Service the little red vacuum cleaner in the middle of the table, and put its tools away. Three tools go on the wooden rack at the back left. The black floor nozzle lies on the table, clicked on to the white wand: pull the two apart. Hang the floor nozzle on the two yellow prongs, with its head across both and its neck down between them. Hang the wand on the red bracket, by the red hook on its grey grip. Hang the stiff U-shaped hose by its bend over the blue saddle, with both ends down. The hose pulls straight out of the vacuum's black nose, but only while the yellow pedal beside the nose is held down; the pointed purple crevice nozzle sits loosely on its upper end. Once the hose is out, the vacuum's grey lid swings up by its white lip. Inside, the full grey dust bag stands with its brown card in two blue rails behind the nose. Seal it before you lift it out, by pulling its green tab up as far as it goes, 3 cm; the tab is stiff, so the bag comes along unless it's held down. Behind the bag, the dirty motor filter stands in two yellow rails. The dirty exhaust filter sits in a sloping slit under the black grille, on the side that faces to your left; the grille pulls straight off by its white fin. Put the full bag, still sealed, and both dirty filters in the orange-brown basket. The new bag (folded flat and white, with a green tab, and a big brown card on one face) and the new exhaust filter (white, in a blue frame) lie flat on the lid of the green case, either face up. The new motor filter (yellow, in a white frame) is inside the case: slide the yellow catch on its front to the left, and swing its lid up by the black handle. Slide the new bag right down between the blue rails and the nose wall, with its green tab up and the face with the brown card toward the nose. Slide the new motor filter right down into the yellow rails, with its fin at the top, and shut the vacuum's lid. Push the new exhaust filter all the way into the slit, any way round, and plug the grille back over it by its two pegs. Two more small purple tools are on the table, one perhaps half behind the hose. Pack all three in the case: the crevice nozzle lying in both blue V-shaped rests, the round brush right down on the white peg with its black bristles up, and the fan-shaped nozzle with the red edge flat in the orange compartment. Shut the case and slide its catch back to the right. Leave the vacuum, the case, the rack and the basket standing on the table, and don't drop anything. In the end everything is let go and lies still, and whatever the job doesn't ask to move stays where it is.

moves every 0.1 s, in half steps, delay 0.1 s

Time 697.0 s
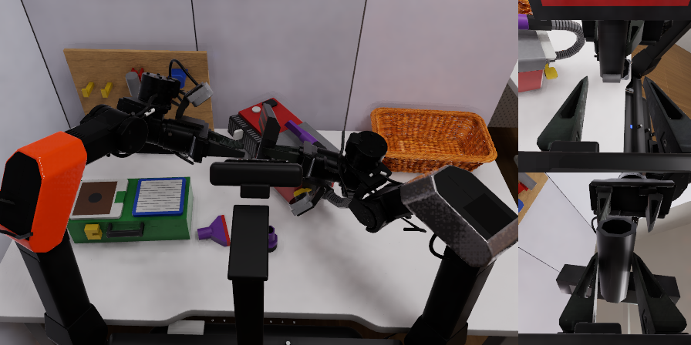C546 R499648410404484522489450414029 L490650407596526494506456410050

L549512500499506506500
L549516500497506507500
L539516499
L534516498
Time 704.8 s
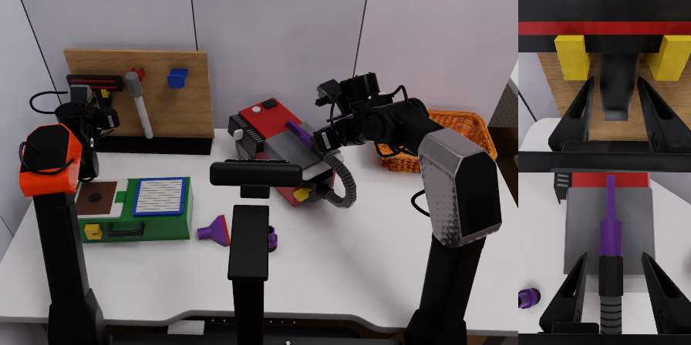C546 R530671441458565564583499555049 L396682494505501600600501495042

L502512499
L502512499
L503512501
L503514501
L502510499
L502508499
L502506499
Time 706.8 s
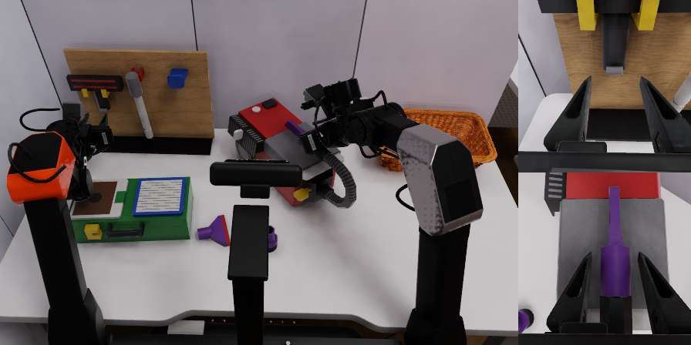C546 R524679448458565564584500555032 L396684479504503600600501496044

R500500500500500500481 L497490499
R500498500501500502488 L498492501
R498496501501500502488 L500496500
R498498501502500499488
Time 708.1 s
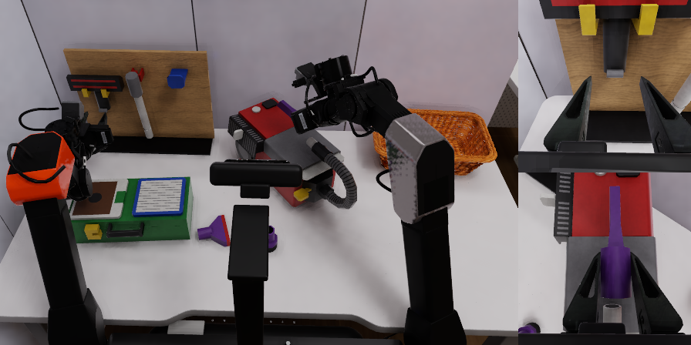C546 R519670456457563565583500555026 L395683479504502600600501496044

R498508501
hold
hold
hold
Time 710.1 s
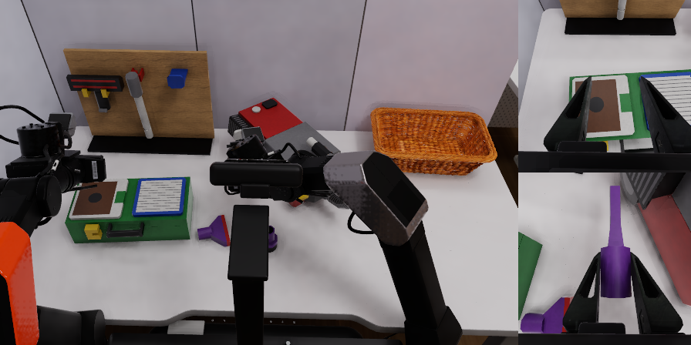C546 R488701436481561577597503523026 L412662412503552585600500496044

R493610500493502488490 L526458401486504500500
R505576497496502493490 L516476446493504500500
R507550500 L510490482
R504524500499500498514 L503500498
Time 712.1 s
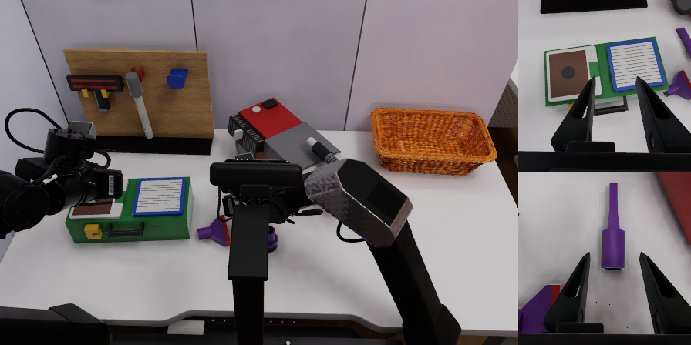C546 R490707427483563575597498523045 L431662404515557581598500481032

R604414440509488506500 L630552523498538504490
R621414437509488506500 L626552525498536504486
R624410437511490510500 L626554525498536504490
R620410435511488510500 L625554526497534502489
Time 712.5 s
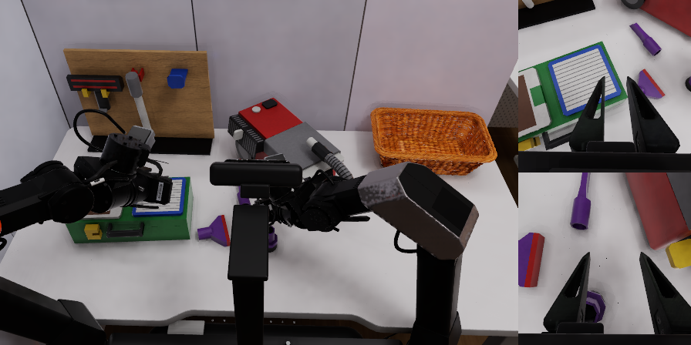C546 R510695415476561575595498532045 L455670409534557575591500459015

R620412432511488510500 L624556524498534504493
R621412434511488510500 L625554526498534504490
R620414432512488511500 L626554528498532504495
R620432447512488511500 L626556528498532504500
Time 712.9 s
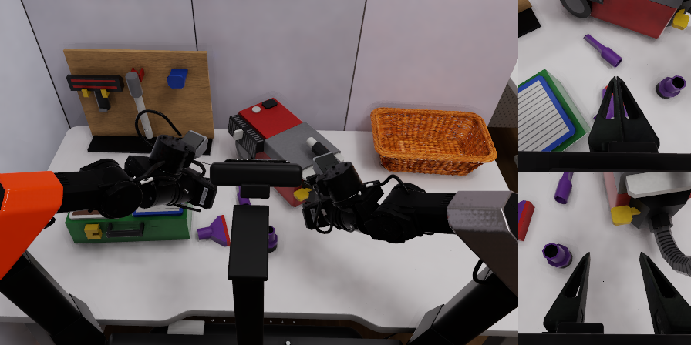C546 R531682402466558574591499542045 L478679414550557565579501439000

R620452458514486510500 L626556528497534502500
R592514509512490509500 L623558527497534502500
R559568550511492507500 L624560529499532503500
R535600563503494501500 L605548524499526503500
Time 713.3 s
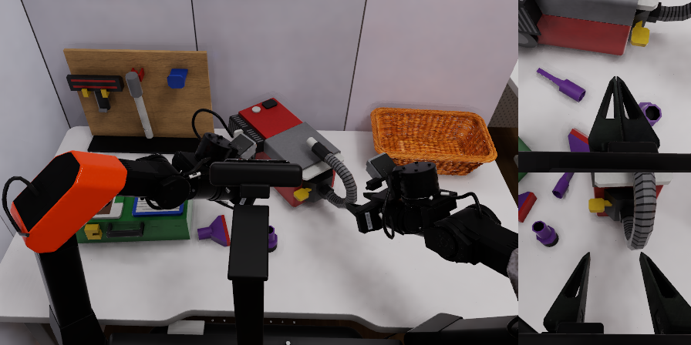C546 R547681403453547575584499554045 L501686418563557552563501423000

R520602558494496499500 L588538521498522501500
R508566535492498498500 L550520512500512500500
R506538513492500498500 L519510505
R502512503 L504502500
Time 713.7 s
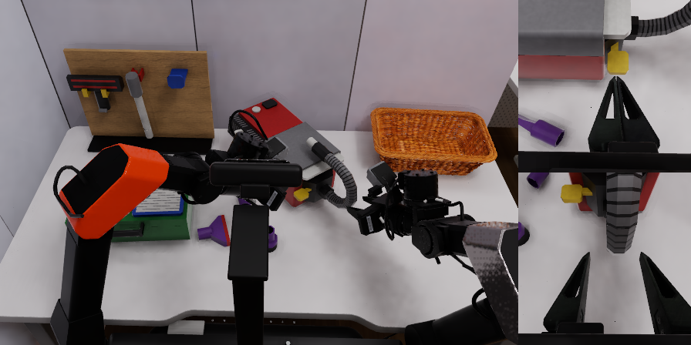C546 R549693410452549572583500555045 L512692421567558546556500417000

R503504501
R503502501 L501496502
L501496502
hold
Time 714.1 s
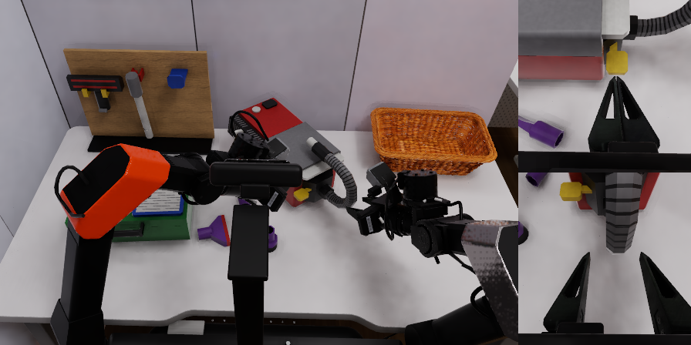C546 R549693410452549572583500555045 L513691421568558546556501417000

hold
hold
R489514516 L517510508
R476524534 L534524517
R470538540 L544536522497502499500
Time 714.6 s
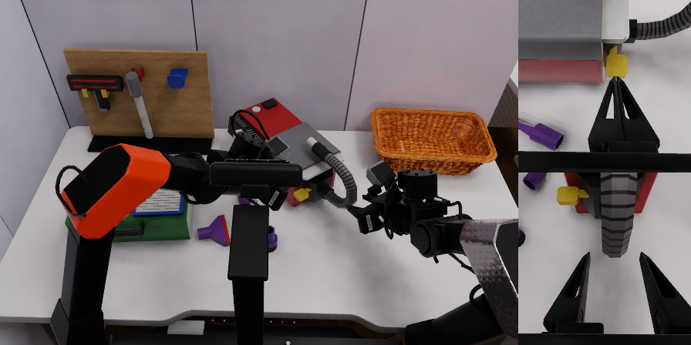C546 R548694413452547574584498555045 L515691423569556546556501417000

R469544541493496500500 L547546518
R473538536493496500500 L529546513
R477530531 L511544507
R487520517 L502538503
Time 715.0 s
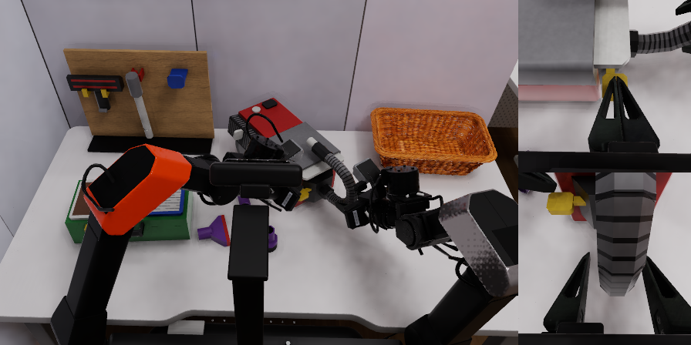C546 R543700420451549572583500556045 L521698425569556545555500416000

R496510509498502501500 L501532502
R499504503500502500460 L500520500
R498500501500500500460 L498518497
R497500499500500500468 L498516497
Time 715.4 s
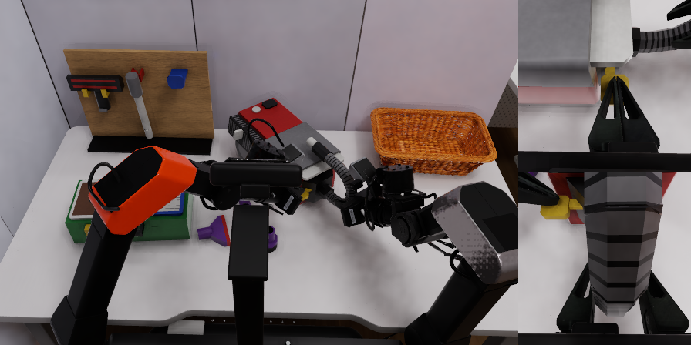C546 R543701421451549572583500556023 L522699426570555546555500416000

R498500501500502500478 L496516498
R501502502499502498478 L496516498
R501502502500502500478 L496516498
R506496494 L498514497
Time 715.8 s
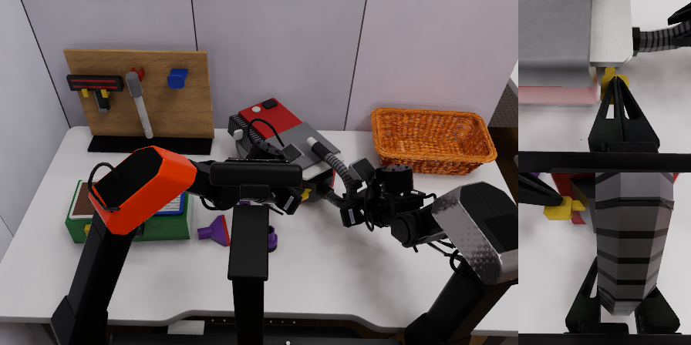C546 R542701421451549572583500556023 L522700426570555545555500416000

R510494486502500499490 L498512497
R516496476 L496510498
R518496472 L497508499
R523496465 L497506499
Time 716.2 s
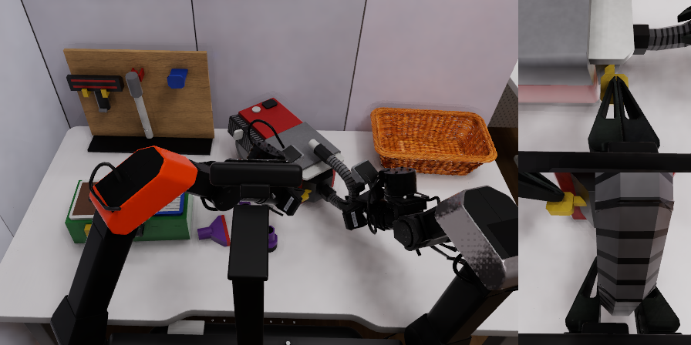C546 R545701418451549572583500556023 L522700426570555545555500416000

R527494460 L499506498
R529498456 L499506498
R529500456500500500490 L499506498
R517498471 L497506499
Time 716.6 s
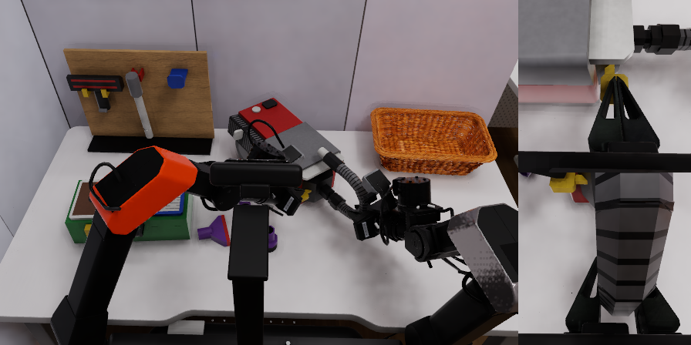C546 R550703409452552571583500556023 L522700426570555545555500416000

R504492488 L497506499
R498486501506498501490 L499506498
R497488502 L499506498
R498490504 L499506498
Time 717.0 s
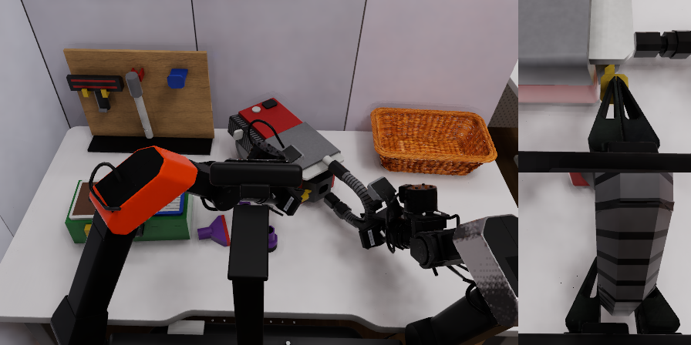C546 R551703408453552571583501555023 L522700426570555545555500416000

R498488504 L497506499
R498490504 L499504498
R499492503 L499504498
R499496503 L499504498
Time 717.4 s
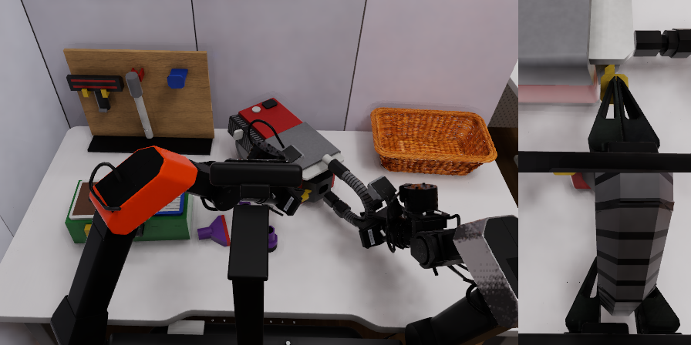C546 R551702408452551571583500556023 L522700426570555545555500416000

L497504499
L499504498
L499504498
hold
L495472496502500499500
L492440491
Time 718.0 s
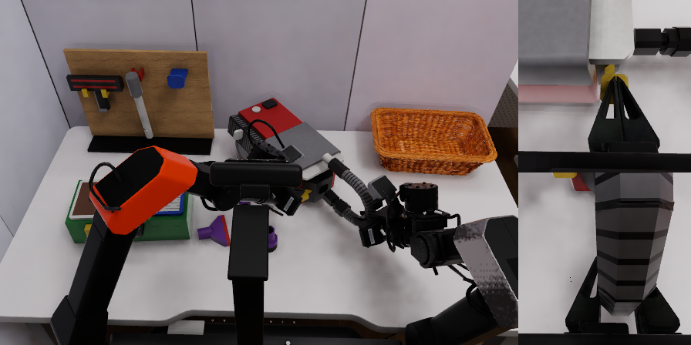C546 R551702408452551571583500556023 L522700425569556545555500416000

L475424478
L465410474508502490500
L444398471519510486514
L432380474531516481513
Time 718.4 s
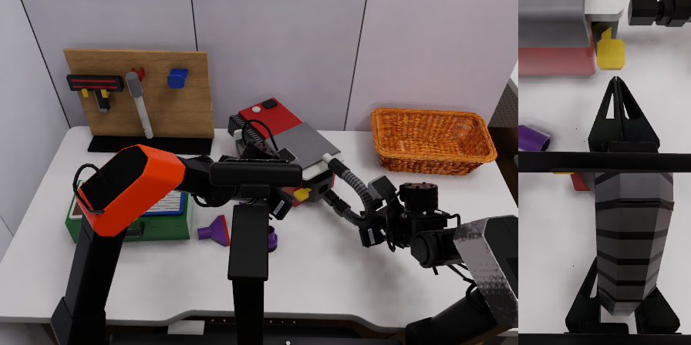C546 R551702408452551571583500556023 L512699418565564540551502414003

L414374468539524480534
L406376462548532482526
R492484491510490486490 L398382457551536480524
R486468481523478472490 L398384457551536480512
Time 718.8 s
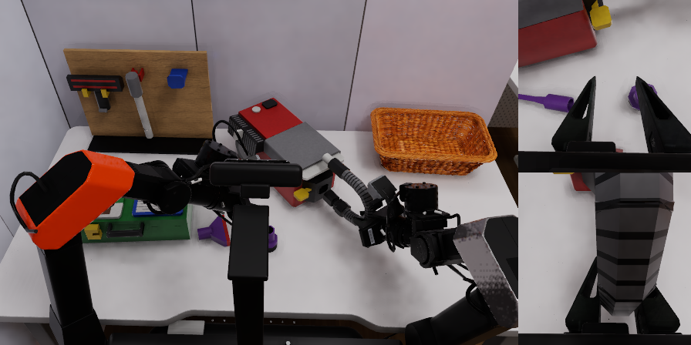C546 R551702408453552571582496557023 L494689408575557534528519406042

R475450468532468461490 L412396468545528481506
R477440463539464457490 L428406474539522483500
R474438462541462456490 L461426491530510484500
R473438465540464454490 L487440506521500485500
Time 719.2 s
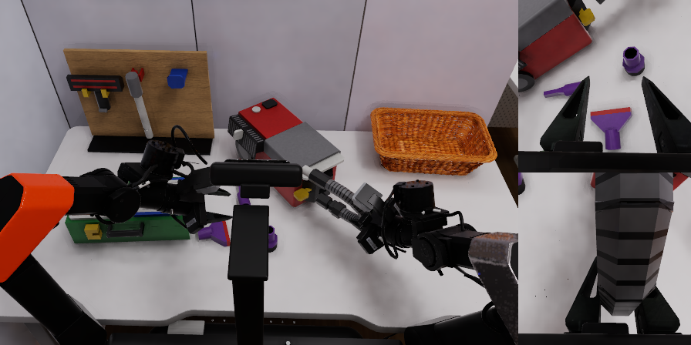C546 R547694403452551571558458570023 L479682401582550529512534407047

R467442469538464455490 L503446512517500485500
R463442474538462455490 L506448513515500486500
R457452484535462455490 L507450515516498488500
R453458492534462453490 L507450512516498488500
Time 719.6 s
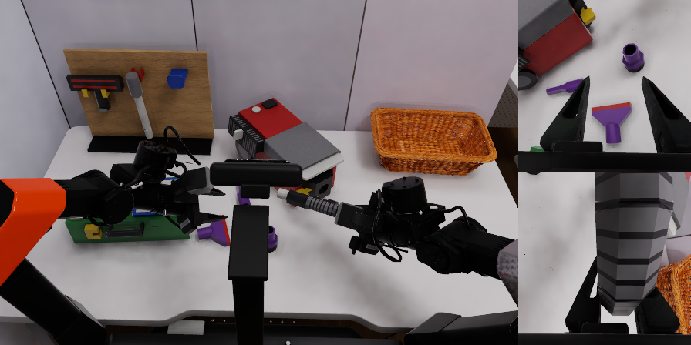C546 R541683398450549572519426564023 L479681401582549529512534407047

R443464500533462451490 L507460507513500490500
R438468506532464449490 L503476505507500493500
R430470516532464452490 L501488502
R425472523532464452490 L501494502
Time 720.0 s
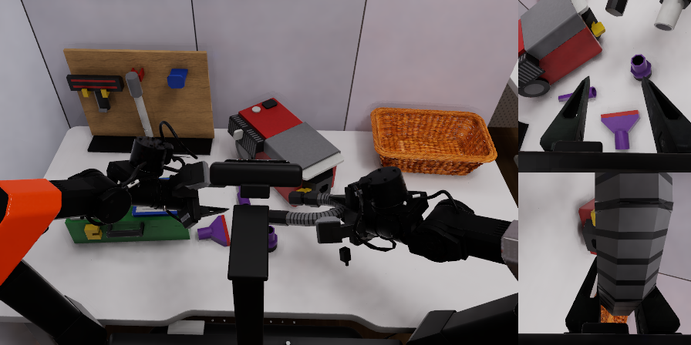C546 R529674400448548571471412538023 L480676402584544532514538409047

R419476536532464449490
R410480544531464448490
R400484555531466448490
R394490561531466448490
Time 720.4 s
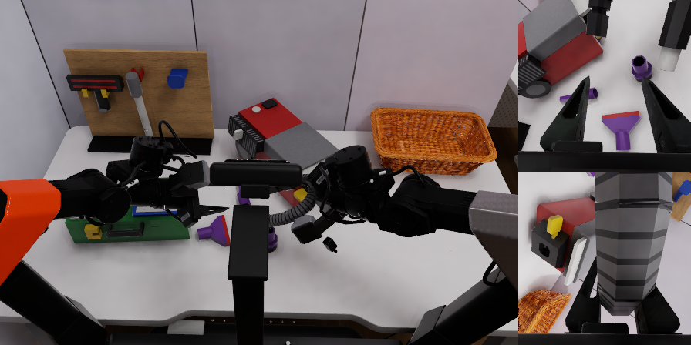C546 R515667408447548570439421508023 L480676402584544532514538409047

R392494565531466448490
R390496566529466449490
R407496558526470455490
R423496550522476463490
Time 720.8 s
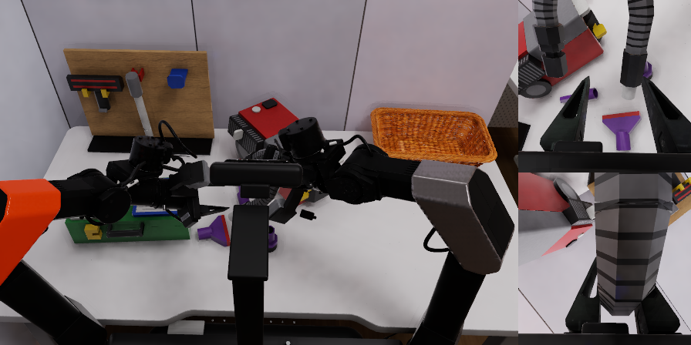C546 R495662421448550569417452472023 L480676402584544532514539409047

R456504527511488479490
R479508511501496494490
R496510500
hold
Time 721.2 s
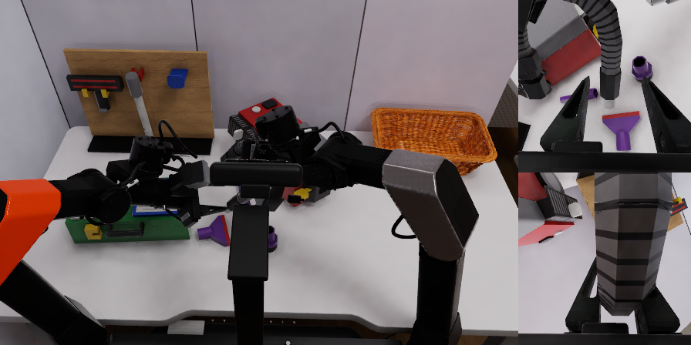C546 R491663424448551569416458467023 L480676402584544532514539409047

hold
R498500497
hold
L522512505
L543524513499502498500
L553530514
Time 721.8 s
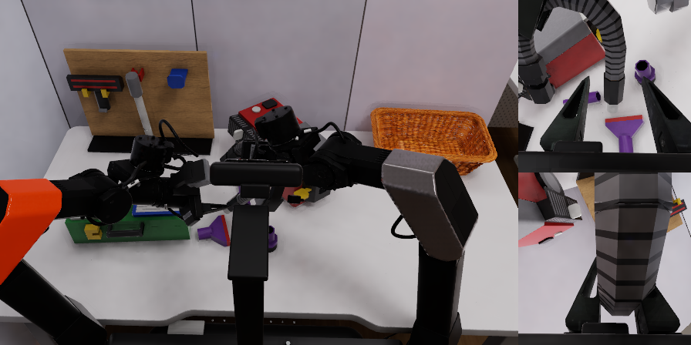C546 R491663424448551569416458467023 L483675403586540533515540410047

L553534517496500500500
L543528513
L534524509
L517514504499500503482
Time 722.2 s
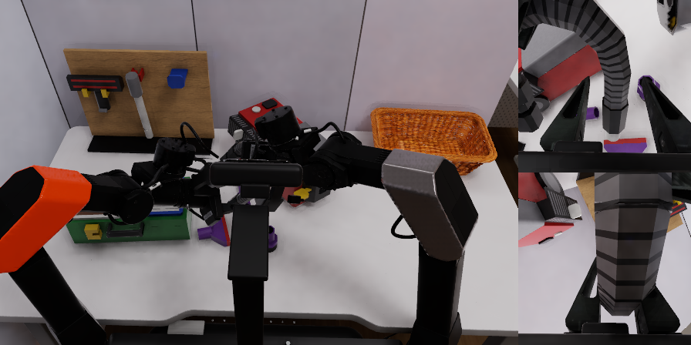C546 R491663424448551569416458467023 L491679406586541532516539409047

L503504501500500500482
L497500499500500500471
L498500501500500500479
L500502500500500500489
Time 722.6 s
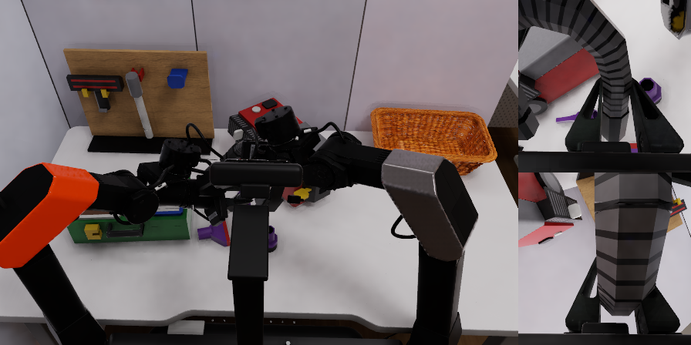C546 R491663424448551569416458467023 L492680406586541532516539409023

L499504498498500501488
L500502500500500500488
hold
hold
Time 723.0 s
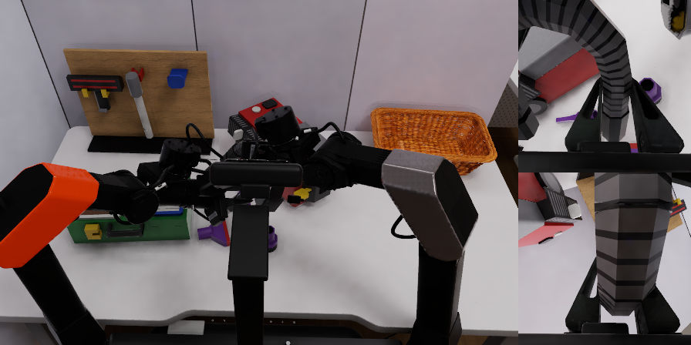C546 R491663424448551569415458467023 L492680406586541532516539409023

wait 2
R500500500500500500522
R500500500500500500522
R500500500500500500518
R502504499
R502504499
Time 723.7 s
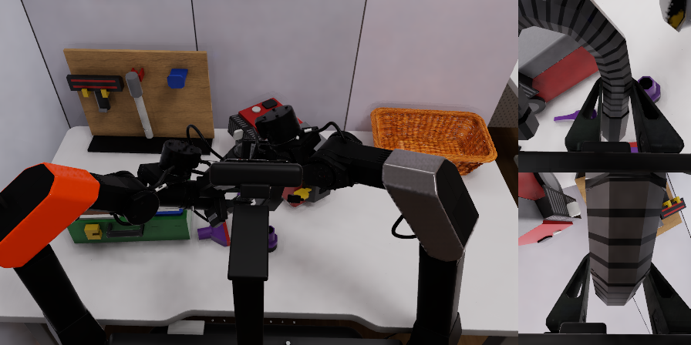C546 R491662424448550569416457467043 L492681406585541532515539409023

R500504500
hold
R514490482
R529474463
R535462457
R535464462
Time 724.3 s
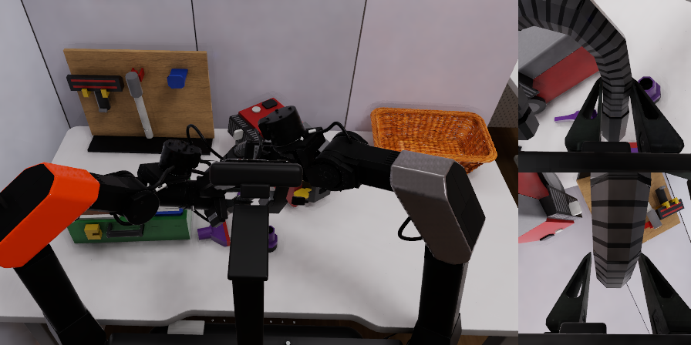C546 R494659419448551569416458467043 L492681406585541532515539409023

R521480477
R511492491
R503498498
R502504499
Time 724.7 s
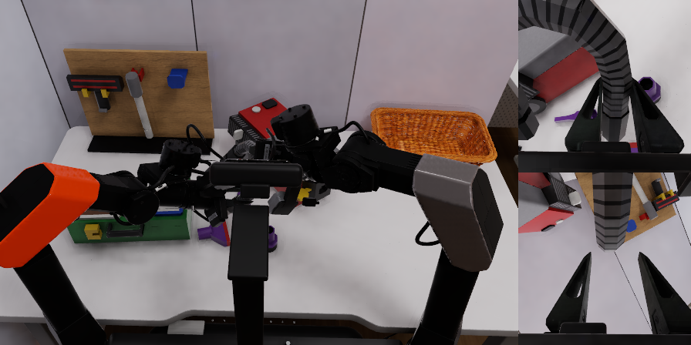C546 R497655416447549569416457466043 L492680406585541532515539409023

R502504499
R501504502
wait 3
R524504497492516517500 L483496534500482493490
R548506494484530536500 L466494571502464485490
R569504486481538549500 L449490607503446475490
R579494479481542557500 L442488623503440470490
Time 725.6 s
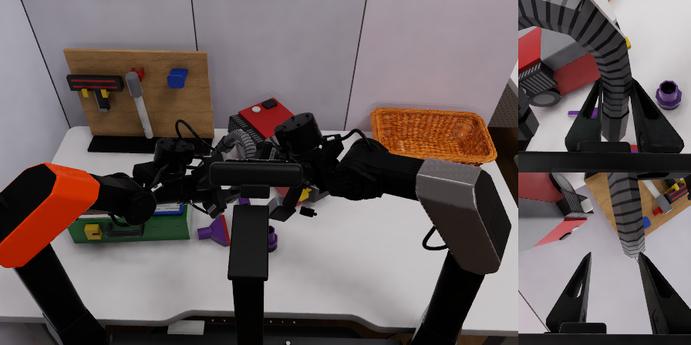C546 R503659415450547572423437487043 L487676418581530551539537416023

R583494479479544558500 L440486631504436469490
R582494477480544559500 L440486631504436469490
R582496477482544558500 L442490630503438470490
R584498476479544558500 L443492632503438470490
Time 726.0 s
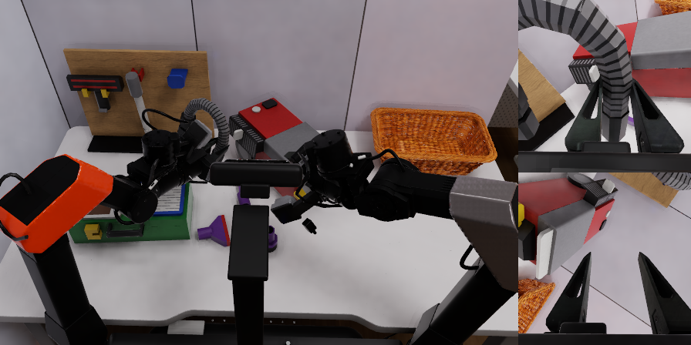C546 R517661411457540581456412521043 L475670444555510583579525445023

R582496477479544558500 L443492632504436469490
R582498477479544558500 L445494631503436467490
R582500477481542557500 L456498612500448474490
R582500477481544557500 L466500594501458478490
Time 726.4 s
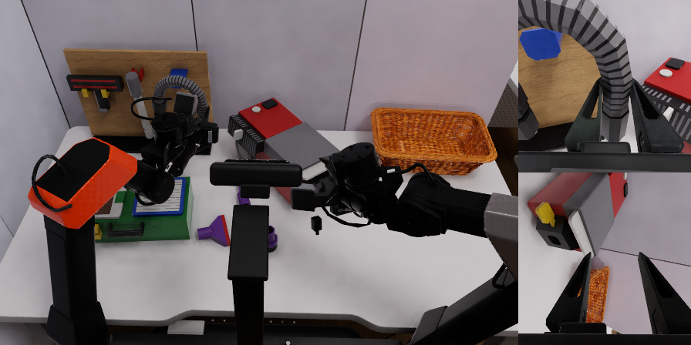C546 R532662407467539586505410543043 L463665468515498599599505485023

R582500477479544558500 L483508555498476489490
R580500476479544558500 L498512523497494499490
R580498476479544558500 L500514504
R578496478480544559500 L498508501
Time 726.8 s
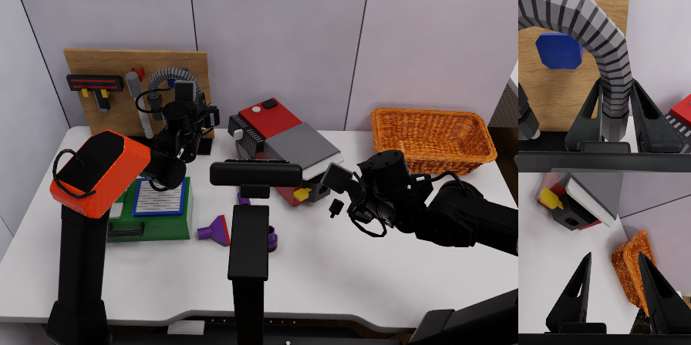C546 R547664402479543588554430547043 L461665474505497600600500495023

R579496479480544559500 L498506501
R581498478480544559500 L498508501
R581496478481546557500 L498506501
R580496476481546557500 L498504501
